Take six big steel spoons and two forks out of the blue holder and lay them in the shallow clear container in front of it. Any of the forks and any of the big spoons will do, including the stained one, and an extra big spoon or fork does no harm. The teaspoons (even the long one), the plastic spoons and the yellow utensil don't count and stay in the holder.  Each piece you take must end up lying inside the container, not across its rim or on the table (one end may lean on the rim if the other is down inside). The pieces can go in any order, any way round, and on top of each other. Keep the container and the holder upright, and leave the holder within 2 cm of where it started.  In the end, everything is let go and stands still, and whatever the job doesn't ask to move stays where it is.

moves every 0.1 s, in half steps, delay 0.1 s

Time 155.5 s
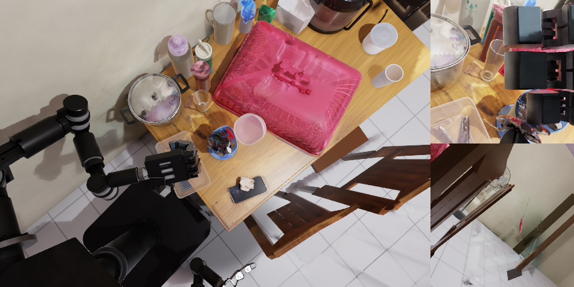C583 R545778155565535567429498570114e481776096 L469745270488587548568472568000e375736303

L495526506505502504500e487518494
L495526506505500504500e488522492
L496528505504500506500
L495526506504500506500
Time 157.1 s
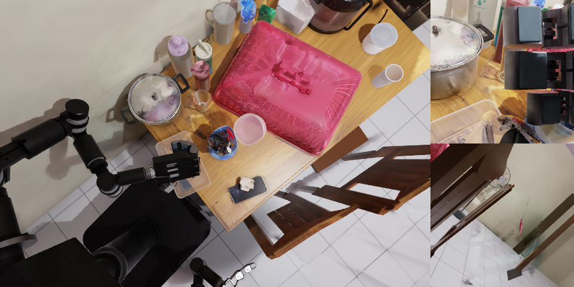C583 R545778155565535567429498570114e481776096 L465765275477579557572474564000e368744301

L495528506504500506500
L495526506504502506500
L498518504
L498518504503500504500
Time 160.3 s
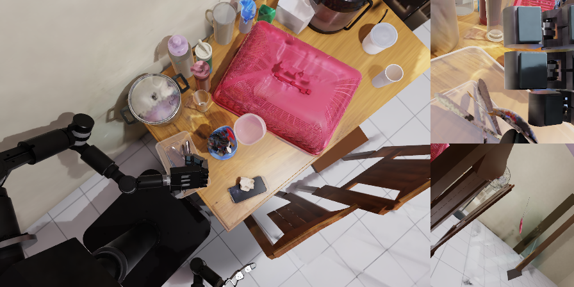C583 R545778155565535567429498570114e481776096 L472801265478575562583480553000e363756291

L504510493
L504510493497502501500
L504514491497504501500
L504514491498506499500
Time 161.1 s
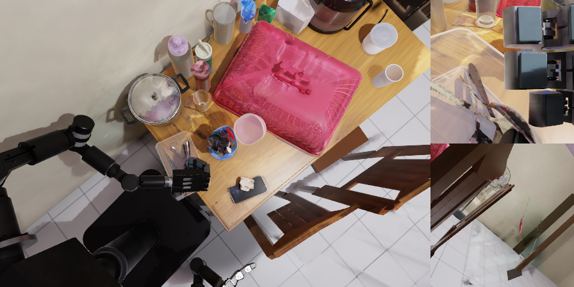C583 R545778155565535567429498570114e481776096 L473807261481577561586483548000e363757289

L502506496
L500508496500504500500
L502508496
L502506496
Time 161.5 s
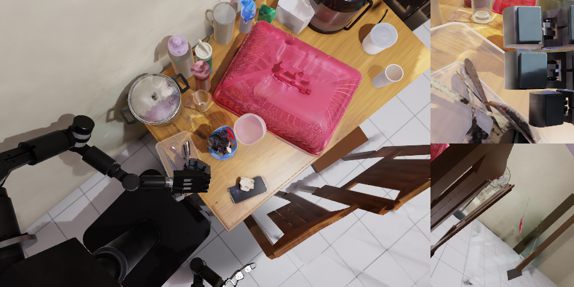C583 R545778155565535567429498570114e481776096 L473809260482577561587483546000e363757289

L499506497498502499500
L499506497
L501506498
L501504498499502502500
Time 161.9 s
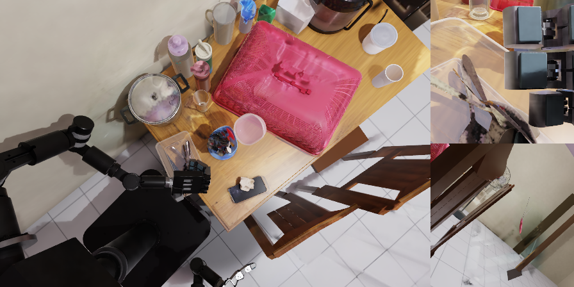C583 R545778155565535567429498570114e481776096 L473810259483578561587483546000e362757289

L501504498
L501504498
L501504498
L499504497500502500500
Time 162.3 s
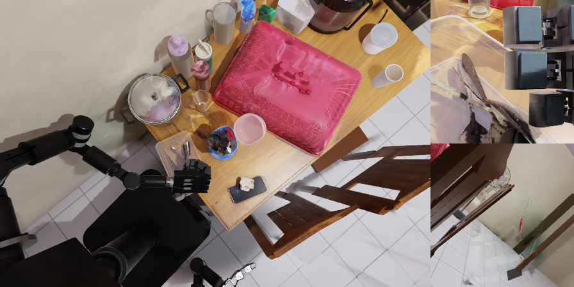C583 R545778155565535567429498570114e481776096 L474811259483578561588484545000e362757289

L500506496
L501506498
L500504500
L501502498498502499500
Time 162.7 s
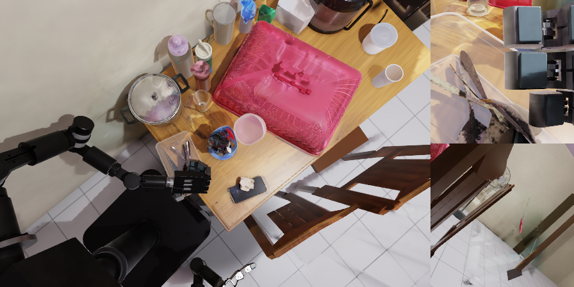C583 R545778155565535567429498570114e481776096 L474812259483578561588484544000e362758289

L501504498
L501504498
hold
hold
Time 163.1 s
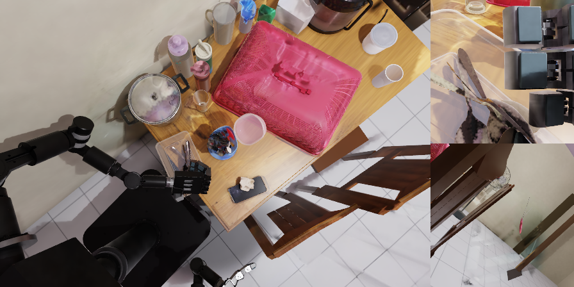C583 R545778155565535567429498570114e481776096 L474813258484578560589484544000e362758288

hold
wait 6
L500500500500500500522
L500500500500500500522
L500500500500500500507
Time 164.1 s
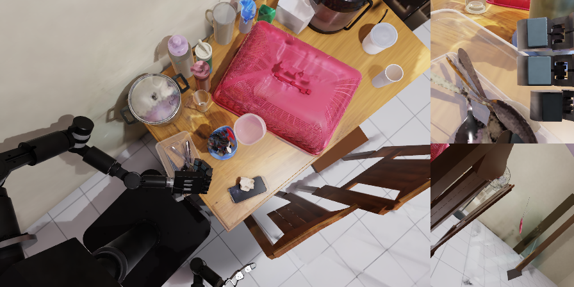C583 R545778155565535567429498570114e481776096 L474813258484578560589484544019e362758288

hold
hold
hold
hold
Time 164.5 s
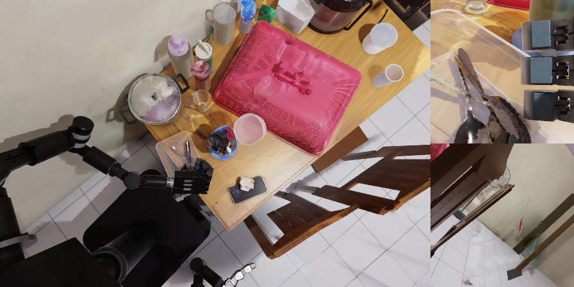C583 R545778155565535567429498570114e481776096 L474813258484578560589484544022e362758288

L497496496
L495494496
L497458496495494496500
L497424496492486489500
L502422501488480483500
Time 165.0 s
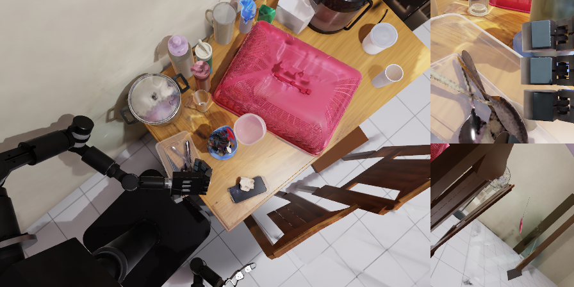C583 R545778155565535567429498570114e481776096 L473806257484580558587483547022e361758288

L505432503487476480500
L510444503487476480505
L513454504487476480505
L515456505487476480500
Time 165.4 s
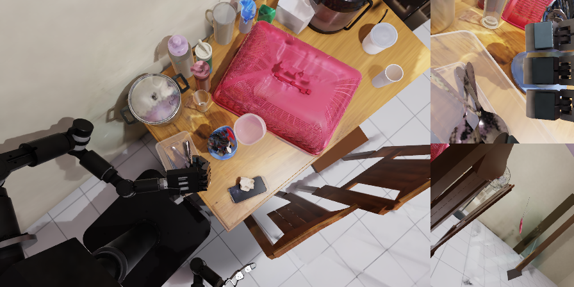C583 R545778155565535567429498570114e481776096 L475792258487587547574477563027e361760285

L517456506487476480500
L528448516487476480508
L540440524487476480508
L552436534492484485512
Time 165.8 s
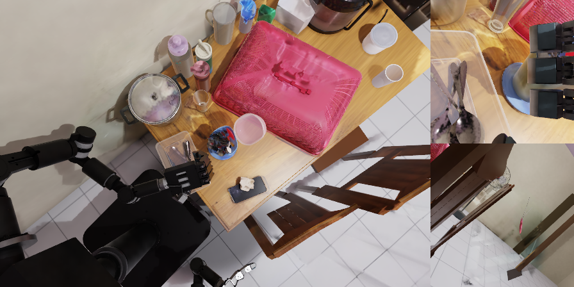C583 R545778155565535567429498570114e481776096 L480782260493593535557475578035e364762277

L561434543495490491511
L558442541496492494514
L549452533497494496510
L535464524497496496500
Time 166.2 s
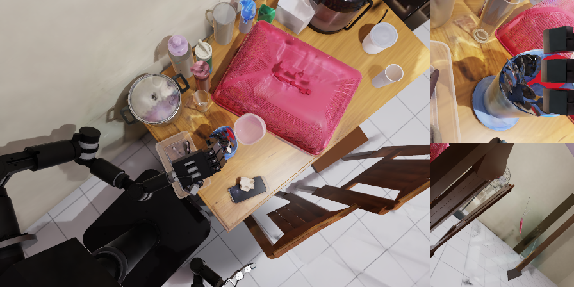C583 R545778155565535567429498570114e481776096 L492769269496595531549474583057e372757276

L524476514
L512488508
L502496501
hold
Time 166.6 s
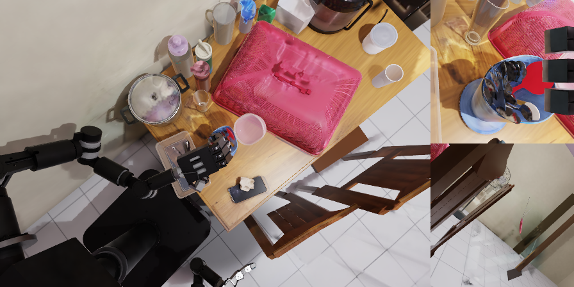C583 R545778155565535567429498570114e481776096 L496765272497595530548475584057e376755276

hold
L497508510506500496492
L496516518512500495492
L493518523516500494500
L494512517513502495500
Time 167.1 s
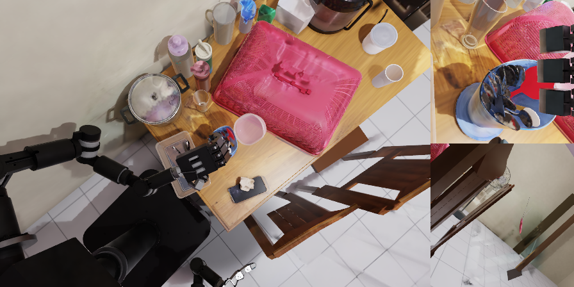C583 R545778155565535567429498570114e481776096 L496766274500594535546469583050e374755277

L494512517511502496500
L495516520513500495500
L494520522516500494500
L494512517512502495500
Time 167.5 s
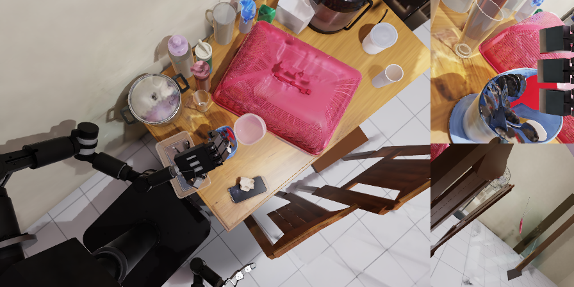C583 R545778155565535567429498570114e481776096 L495770278504590544546459579050e371756280

L493512519511502496500
L494516522513500495500
L494516522516500494500
L495512515513502495500
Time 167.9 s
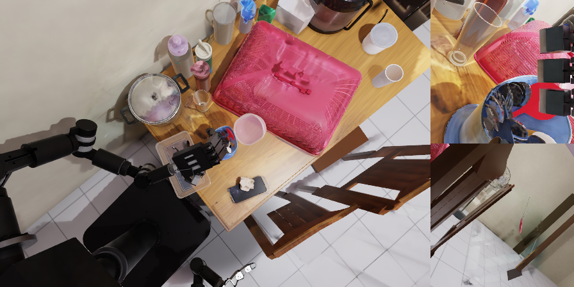C583 R545778155565535567429498570114e481776096 L494773282508585551545451575050e369756283

L495514515511500496500
L496516518512500495500
L496514518512502495500
L497510514508500497500
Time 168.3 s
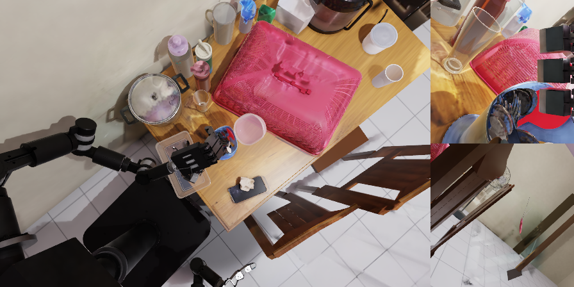C583 R545778155565535567429498570114e481776096 L493777285511581558544443570050e368756285

L499512511
L501514507503500499500
L501512507
L500506504
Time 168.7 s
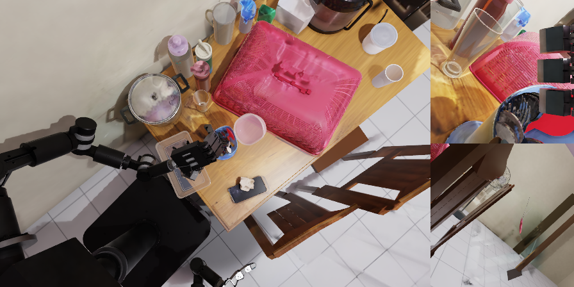C583 R545778155565535567429498570114e481776096 L492780288512579561543441568050e368755286

L505500503504502497500
L511498501504502495500
L512496503505502494500
L510496503503502495500
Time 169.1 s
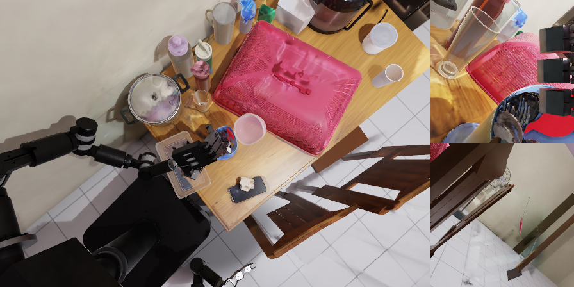C583 R545778155565535567429498570114e481776096 L494780288514577562542438566050e369755285

L508496502503500495505
L509498500503502495505
L508498502
L505498503504500497500
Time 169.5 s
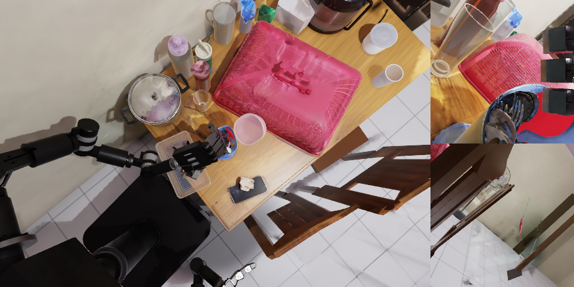C583 R545778155565535567429498570114e481776096 L496780289518575563541436565055e371754284

L506498501
L506498501502502496500
L504496502
L503498499505500498493
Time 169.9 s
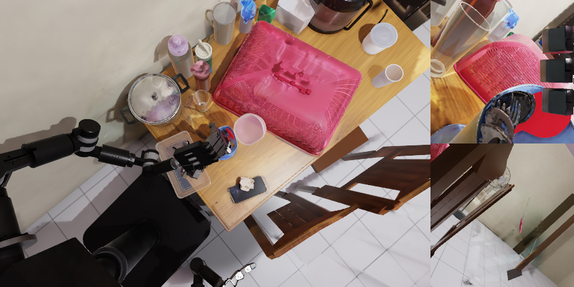C583 R545778155565535567429498570114e481776096 L497780289520574564540434564054e373753284

L504500497507502499493
L502502496507502499500
L502502496507502499500
L503500495505502498500
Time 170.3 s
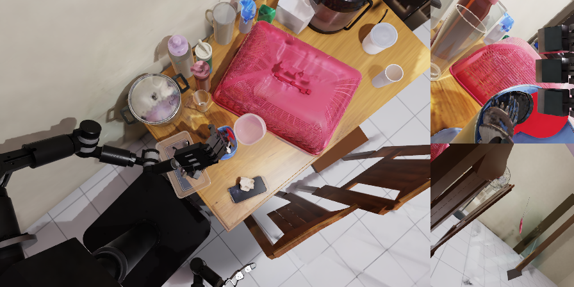C583 R545778155565535567429498570114e481776096 L497780289521571568540431560047e374753283

L504500497505504498493
L504500497504504500493
L504500497504504502500
L504502497504506502500
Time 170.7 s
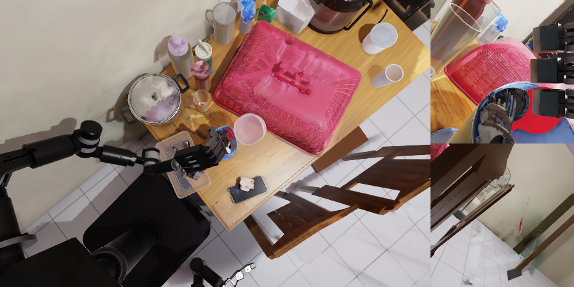C583 R545778155565535567429498570114e481776096 L498780288523568569541428557040e374752283

hold
hold
hold
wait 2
L504504502499504506485
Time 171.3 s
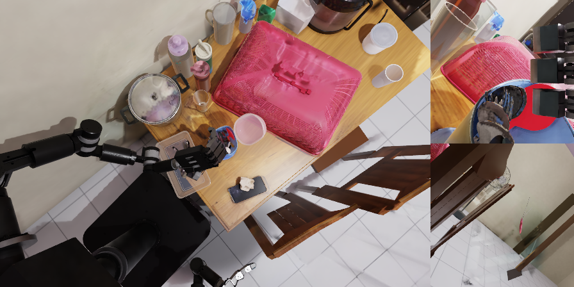C583 R545778155565535567429498570114e481776096 L499780287525567570543428555040e374752284

L504506502497508510485
L503506504498506508500
L503506504498506508500
L504506502498506508500
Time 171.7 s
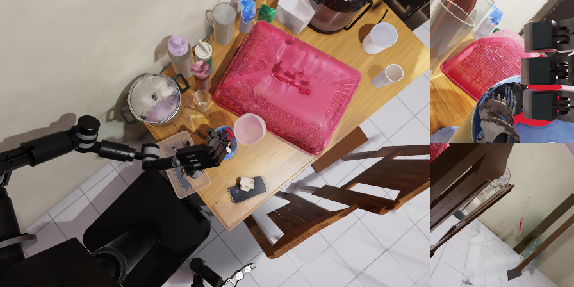C583 R545778155565535567429498570114e481776096 L499781288524570568549431553025e373750288

L503506504499506506500
L502506501498506504500
L502504501500504504500
L502504501497502505500
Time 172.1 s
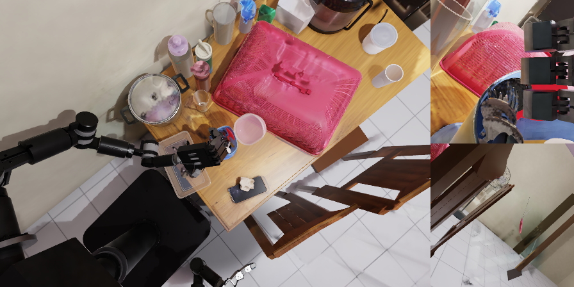C583 R545778155565535567429498570114e481776096 L500783288523571566554434552025e373749291

L501504503494504504500
L501504503494504504500
L501504503496502505500
L499504502496504505500
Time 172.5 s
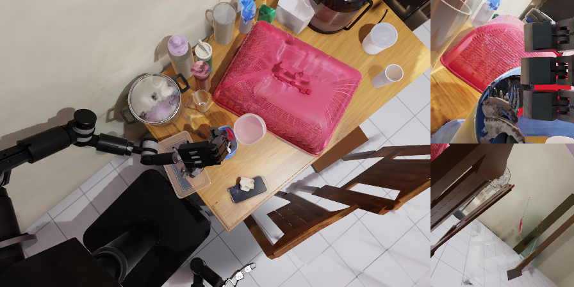C583 R545778155565535567429498570114e481776096 L500783288523575563558438553025e372747294

L501504503494504504500
L501504503494504504500
L499504502496504505500
L501504503496504505500
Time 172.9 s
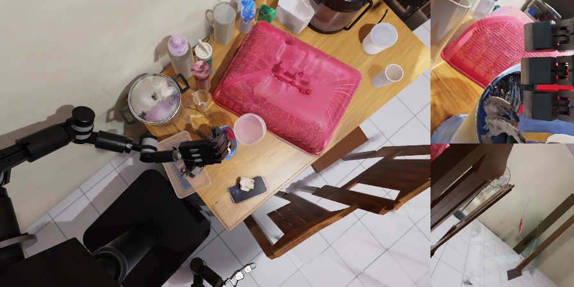C583 R545778155565535567429498570114e481776096 L500784288522578559561442554025e372746296

L501504503
hold
hold
hold
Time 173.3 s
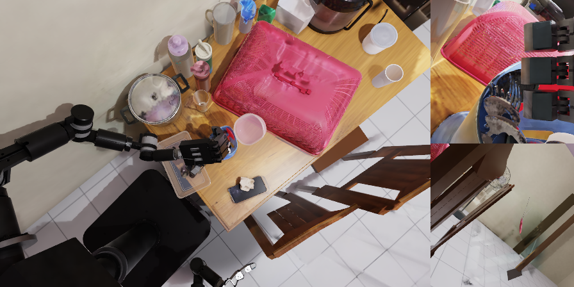C583 R545778155565535567429498570114e481776096 L500784288522579557563444554025e371745298

hold
L499504502488502510486
L498506504477506520486
L497508505481504515491
L498504504488500510489
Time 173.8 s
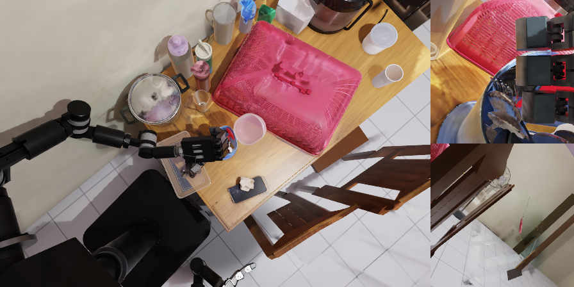C583 R545778155565535567429498570114e481776096 L500786289517586548569455557006e370743301

L498506499492498507500
L499506497493500505500
hold
hold
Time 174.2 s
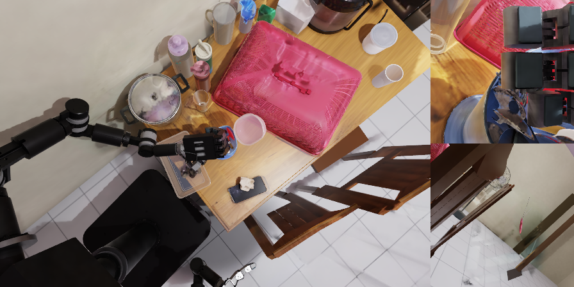C583 R545778155565535567429498570114e481776096 L500787289512590543571462560000e370742302

L496488498
L492476494
L489468490496496498500
L488464492495492497500
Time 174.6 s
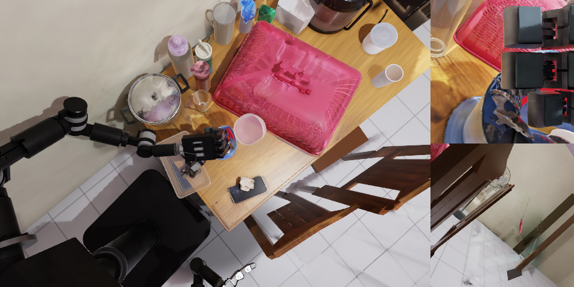C583 R545778155565535567429498570114e481776096 L499783288512589543571462560000e368742303

L484456488494488499500
L480448486493484496500
L478442481489484495500
L477436482491484496500
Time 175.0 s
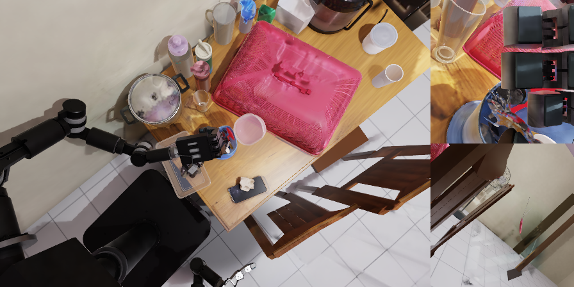C583 R545778155565535567429498570114e481776096 L495773286509590542563462568000e366746301

L489464486495492497500
L498492495
hold
hold
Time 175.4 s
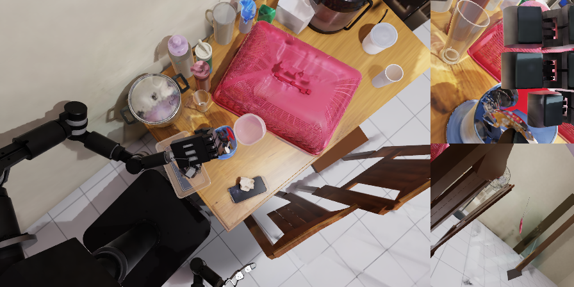C583 R545778155565535567429498570114e481776096 L493765284509591540558463572000e366748299

hold
hold
L490462484
L481424471
L477414464
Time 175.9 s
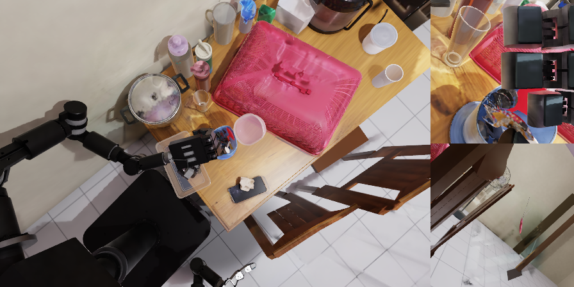C583 R545778155565535567429498570114e481776096 L491761282508591541559462572000e367747300

L477414464
L476452475500500504500
L476488486502500510500
L474500490504500511500
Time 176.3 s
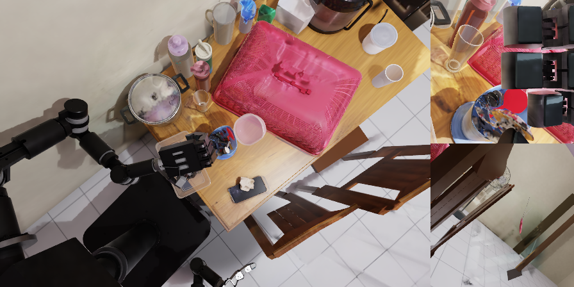C583 R545778155565535567429498570114e481776096 L486746276507591542559463571000e370743301

L474500490505500509500
L486500493504502506500
L487510498503502508500
L484518501505500509500
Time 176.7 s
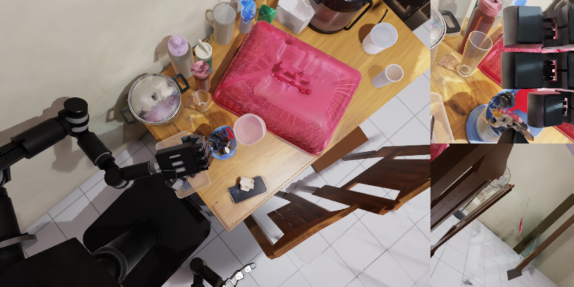C583 R545778155565535567429498570114e481776096 L481747275501590545562465570000e371741302

L482522500505500509500
L483520498505500509500
L485520499505500509500
L484522501505500509500
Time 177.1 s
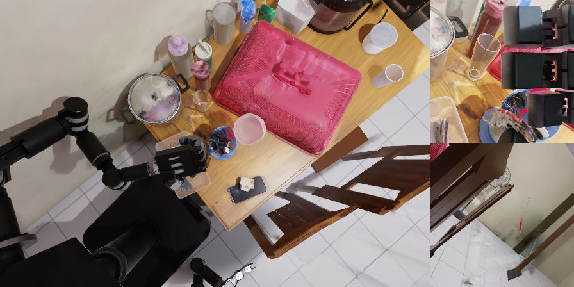C583 R545778155565535567429498570114e481776096 L478751275495588548564466569000e371741302

L487516500504500506500
L489516499504500506500
L487522500505502509500
L487524500505502509500
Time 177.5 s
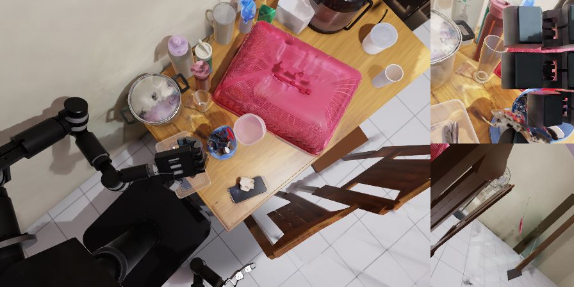C583 R545778155565535567429498570114e481776096 L475755275490585551566467567000e370741303

L487524500505500509500
L487524500505500509500
L487524500505500509500
L491516500504500506500
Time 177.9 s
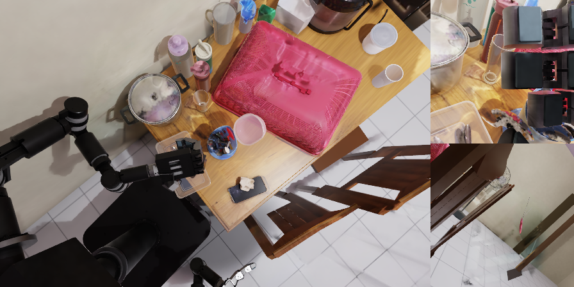C583 R545778155565535567429498570114e481776096 L472760276485582554569469566000e370741303

L491518500502500505500
L488524501504500506500e492514494
L488526501505500509500e493514492
L489526499503500508500
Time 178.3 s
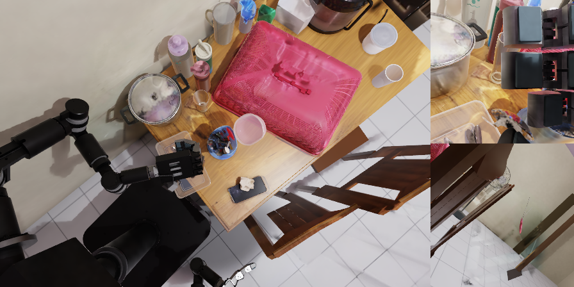C583 R545778155565535567429498570114e481776096 L469765275480580557571471565000e369743302

L489526499504502506500
L488526501505502509500
L491518500504500506500
L494518499503500504500
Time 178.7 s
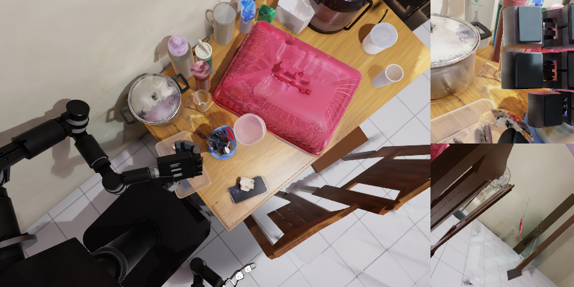C583 R545778155565535567429498570114e481776096 L467770276476577559573473563000e368744301

L493524501502500505500
L493526501504500506500
L493526501504500506500e490518488
L491526500502500505500e488520488
